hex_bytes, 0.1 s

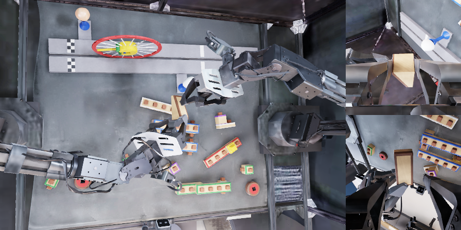R 216 602 77, -46 85 -27, 88 48 1, 50. L 191 631 35, 73 45 52, -53 85 0, 31. Camera 870, 27 96 7, 96 -27 0

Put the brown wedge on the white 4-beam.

80080080080080080035C8077F5800800800800FFF
